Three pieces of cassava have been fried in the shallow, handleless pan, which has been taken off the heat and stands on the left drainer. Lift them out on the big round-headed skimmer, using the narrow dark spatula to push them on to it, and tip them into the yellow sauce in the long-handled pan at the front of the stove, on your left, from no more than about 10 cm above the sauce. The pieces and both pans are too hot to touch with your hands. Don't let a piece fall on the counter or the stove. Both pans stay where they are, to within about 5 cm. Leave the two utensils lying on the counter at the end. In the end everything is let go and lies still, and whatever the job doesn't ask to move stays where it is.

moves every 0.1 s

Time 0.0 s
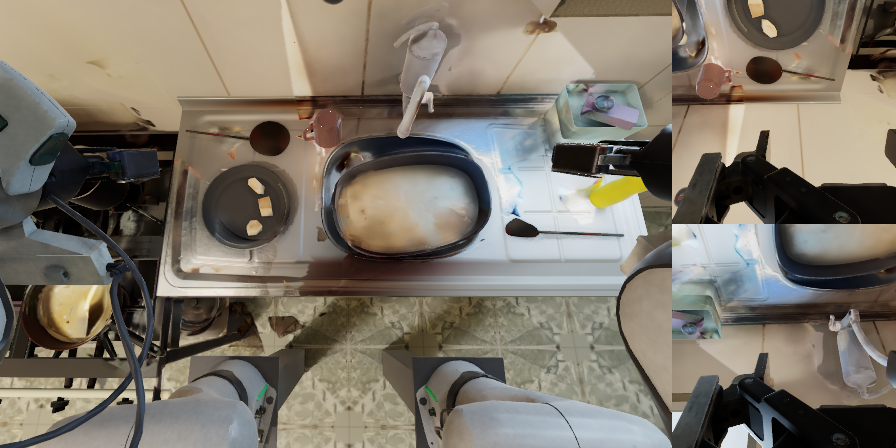C574 R575599303500586551400500500088e561561152 L427601302499587550400499499088e444561152

R511510498499494499460 L498510509499506501460
R521520497498488499460 L496520518498512501460
R527525496498486499460 L495525523498515501460
R531529496498484498460 L495531529497518501460
R532531498498482498471 L497533532497519502473
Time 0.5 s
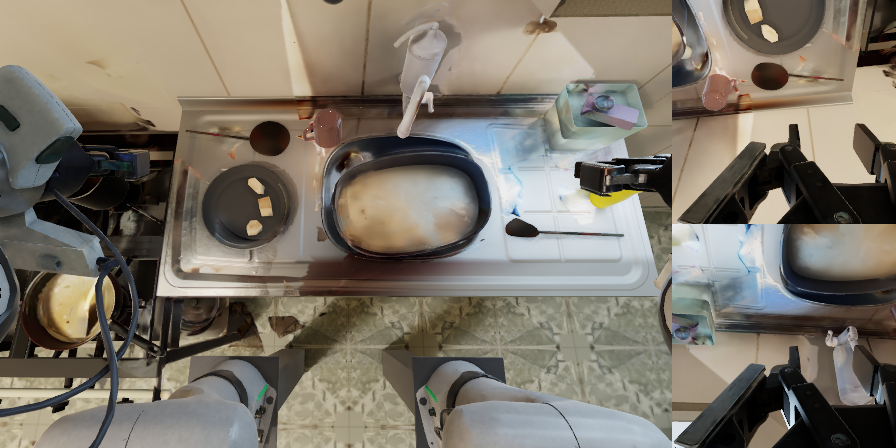C574 R583606300494588548401500487038e564561152 L425608307504588548401499512041e440555157

R528527500499483497481 L498529531497518502481
R529528500498482497500 L496529532497519503493
R530529500498482497500 L494527533497519503500
R529526501498483497500 L493522531498518503500
R531527501498483497500 L492523533498518504500
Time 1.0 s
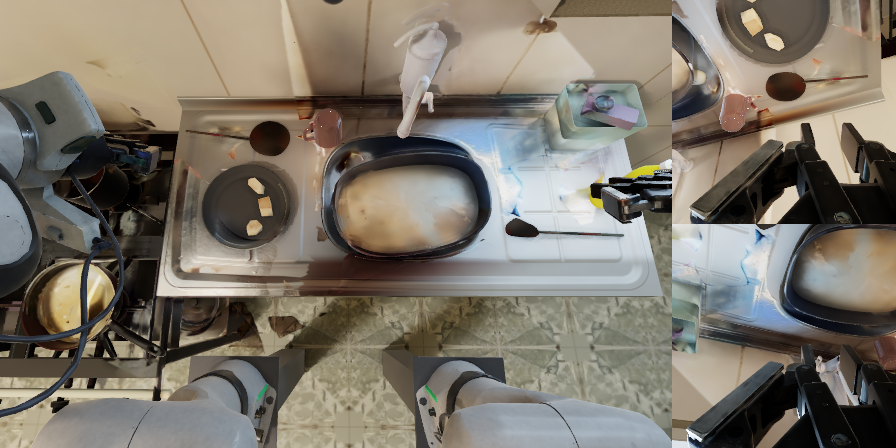C574 R594618298484589543406500465026e572559154 L423620315513590543406498534028e430546171

R534527501498482496500 L493525535498519504500
R533523502498484496500 L493523533498518504500
R535525501498483496500 L493525534498518503500
R537526501497482496500 L493526536497519503500
R534524501497483496500 L495523534498517502500
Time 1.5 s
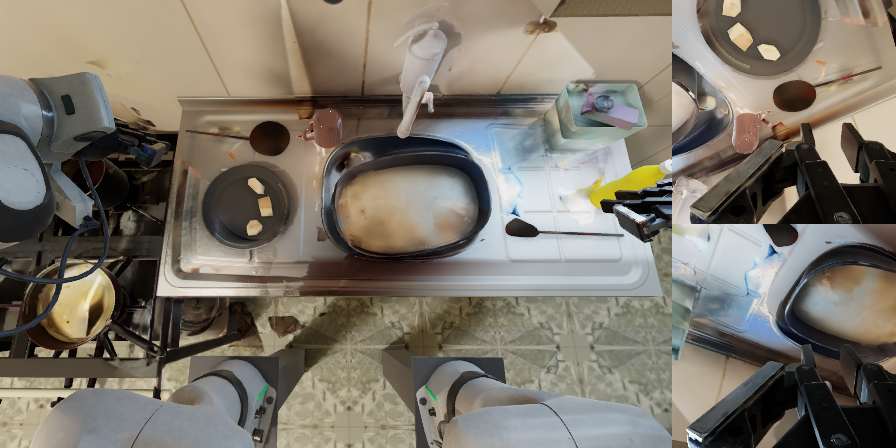C574 R604628297477590538416502446026e580556160 L421631324519591536416496554028e423539187

R536526500497483496500 L495524536498518502500
R537527499496482495500 L495526538498519502500
R534525498496483496500 L495524535498517502500
R536526497495482496500 L493526536498517503500
R537528496495481496500 L493527537498518503500
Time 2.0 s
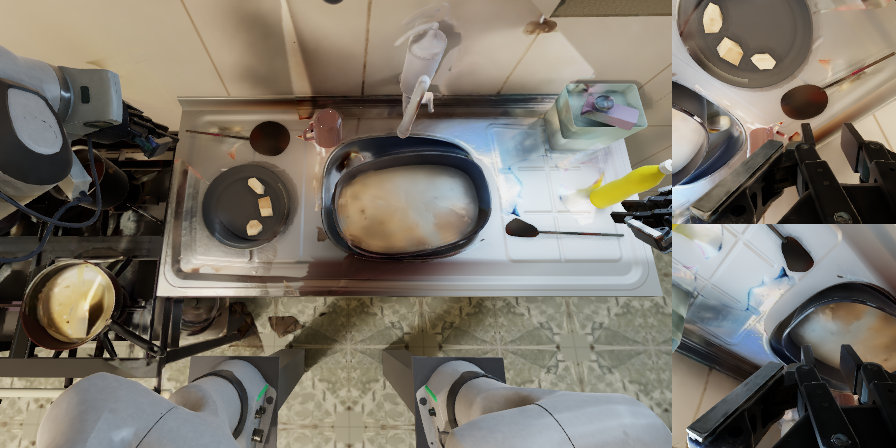C574 R616639296473591531429503430026e588553168 L419641334525593528430497571028e422536207

R535525496495483496500 L493524534498517503500
R536526496495482496500 L492526535497518503500
R537527495495481495500 L492527535496519504500
R534525495495482496500 L492525533497518504500
R535527495495482496500 L491526535497518505500
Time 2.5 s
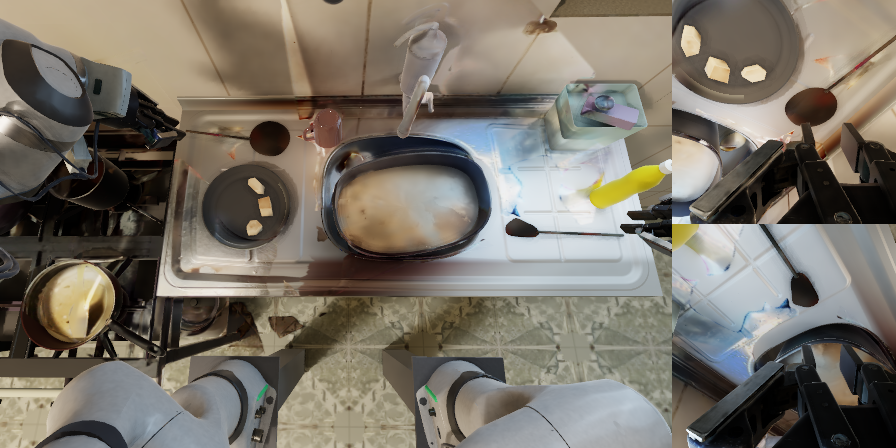C574 R628650295469592523445503416026e598551178 L417651343529593521447498585028e432536230

R536528495495482496500 L491528535497518505500
R536528496495482496500 L491528534497518505500
R535531498496484496500 L490531534497518504500
R533533501496485496500 L490534534497518503500
R532534503496486496500 L491535533497518502500
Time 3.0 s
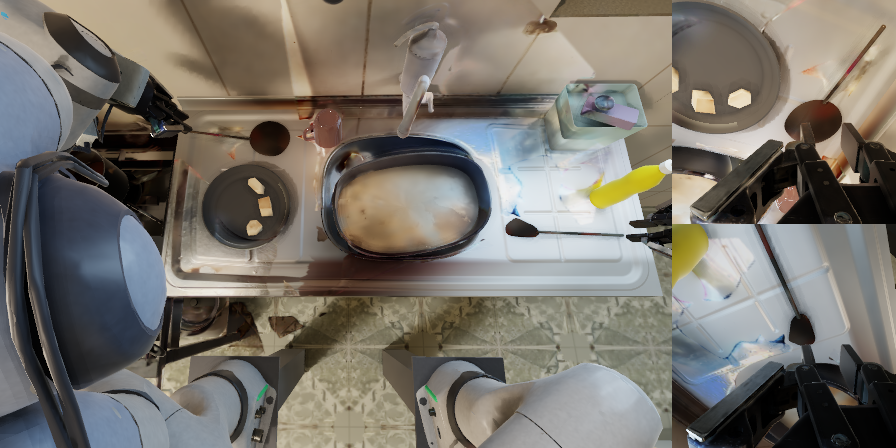C574 R639663294469594514462501407026e607552188 L415662353528595511467499594028e446544252

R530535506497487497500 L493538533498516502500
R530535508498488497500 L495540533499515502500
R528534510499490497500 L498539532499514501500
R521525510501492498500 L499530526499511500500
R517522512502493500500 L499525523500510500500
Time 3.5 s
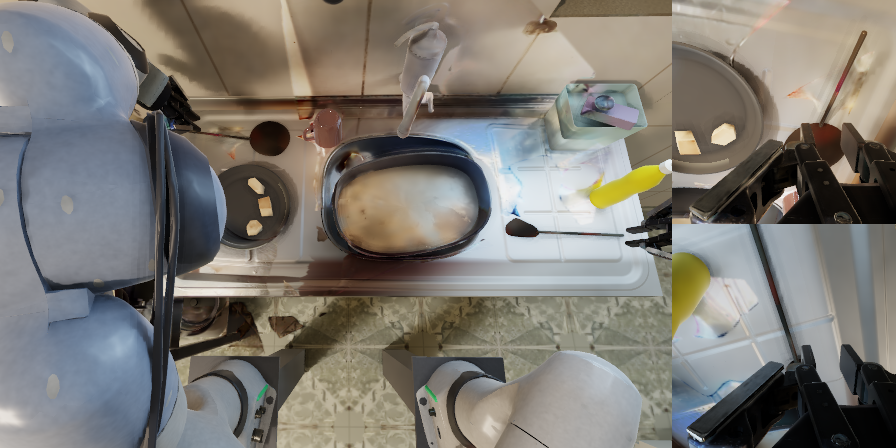C574 R648675294472596505473497404026e615556198 L413676361526597504482501598028e449555267

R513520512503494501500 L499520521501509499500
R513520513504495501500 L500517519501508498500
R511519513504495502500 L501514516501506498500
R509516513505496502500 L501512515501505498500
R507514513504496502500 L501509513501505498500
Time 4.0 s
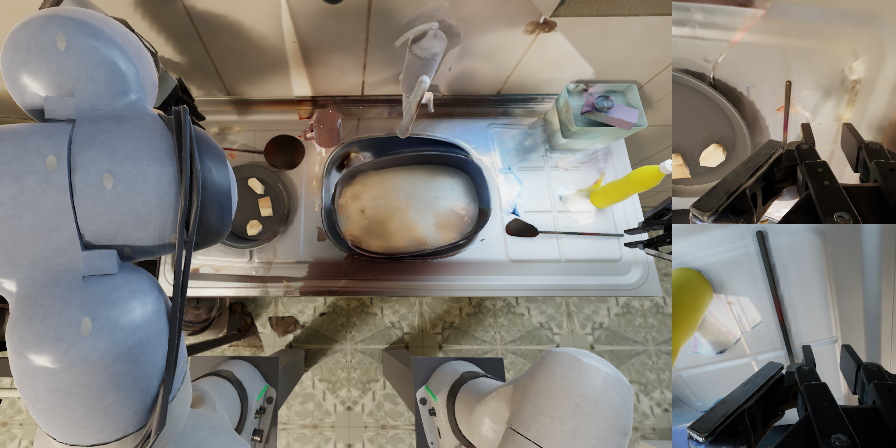C574 R652682295472596503479497402026e620560201 L413684366525597501491501600028e449562274

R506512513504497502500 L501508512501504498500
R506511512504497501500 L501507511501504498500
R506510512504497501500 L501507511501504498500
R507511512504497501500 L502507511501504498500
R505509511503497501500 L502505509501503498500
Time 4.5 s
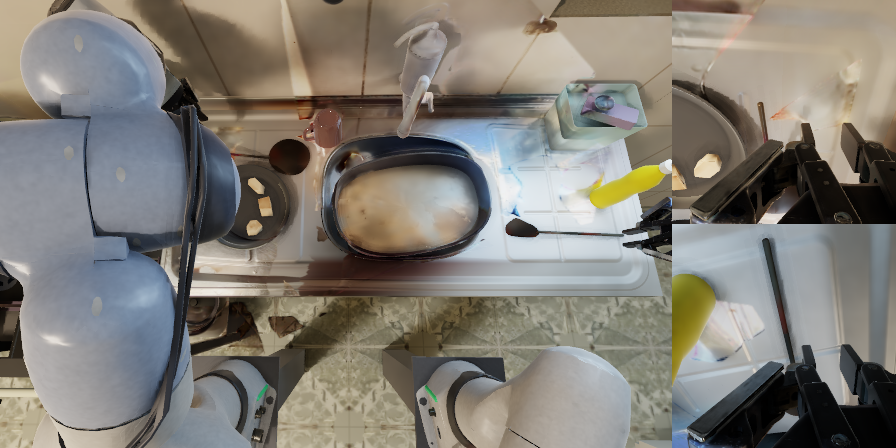C574 R654685295473596503481497402026e623563202 L413687368524597500495501600028e449565277

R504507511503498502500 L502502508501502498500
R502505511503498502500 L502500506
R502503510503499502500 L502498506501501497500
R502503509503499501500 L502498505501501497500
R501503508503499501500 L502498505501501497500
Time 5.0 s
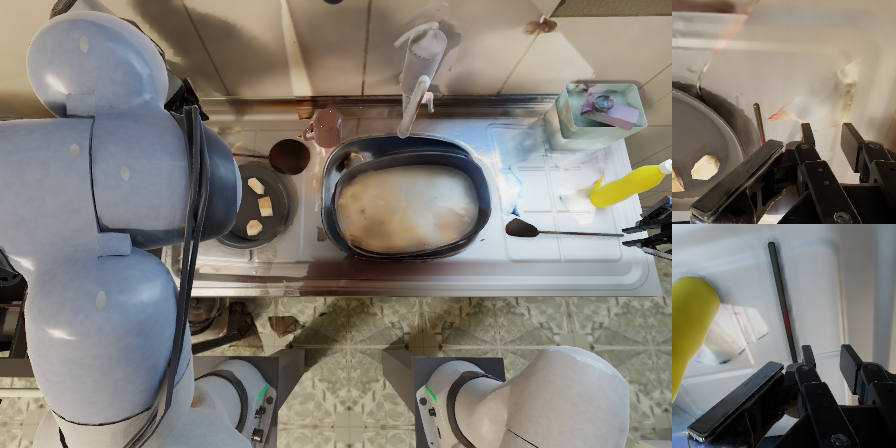C574 R655686296473596503482498402026e624564202 L413688368524597500495501600028e449565277

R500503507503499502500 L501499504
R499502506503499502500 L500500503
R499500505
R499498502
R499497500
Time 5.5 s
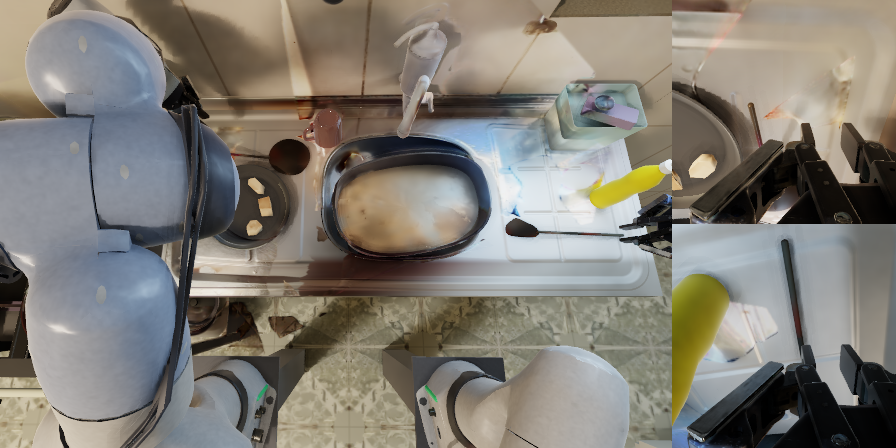C574 R655687299471595506482501402026e626568201 L413688369526597501496501600028e448566278

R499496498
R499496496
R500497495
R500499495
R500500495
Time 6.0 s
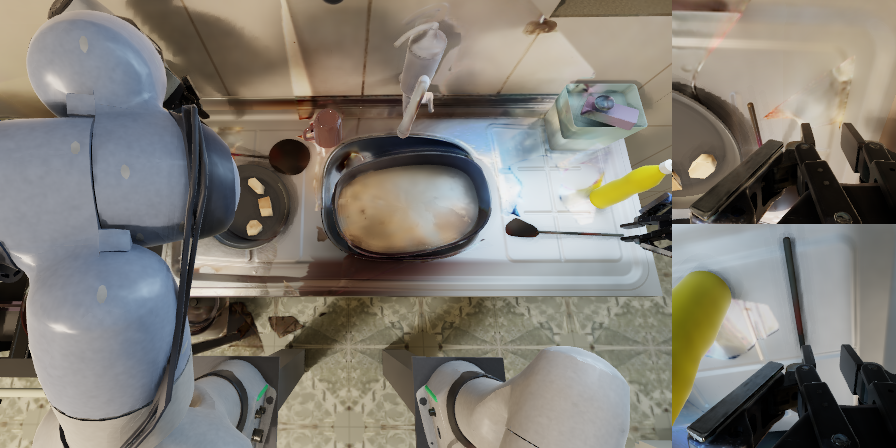C574 R655686299470595506483501402026e626568201 L413688369526597500496501600028e448566278

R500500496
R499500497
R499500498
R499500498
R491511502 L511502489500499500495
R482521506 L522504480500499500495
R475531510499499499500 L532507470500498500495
